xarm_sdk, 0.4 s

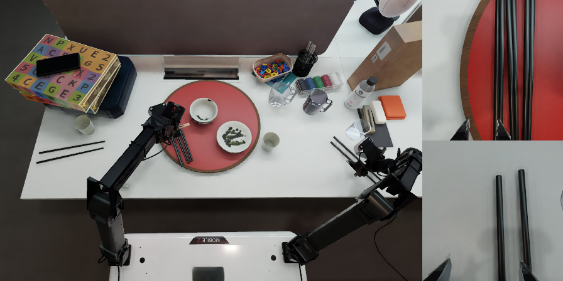R 338 -585 55, 52 34 -78, 59 -80 4, 51. L 423 149 128, 39 13 -91, 34 -94 1, 18. Camera 3 1 1024, 39 -2 -92, -2 -100 1
right.set_servo_cartesian([338.1, -585.3, 54.9, 177.2, -38.4, 38.2])
right.set_gripper_position(493)
left.set_servo_cartesian([422.5, 149.4, 127.9, 179.4, -24.6, 20.1])
left.set_gripper_position(178)

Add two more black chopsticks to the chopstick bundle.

right.set_servo_cartesian([333.6, -603.7, 47.2, 179.3, -39.5, 38.1])
right.set_gripper_position(505)
left.set_servo_cartesian([420.5, 150.4, 128.8, 179.7, -24.5, 19.9])
left.set_gripper_position(168)
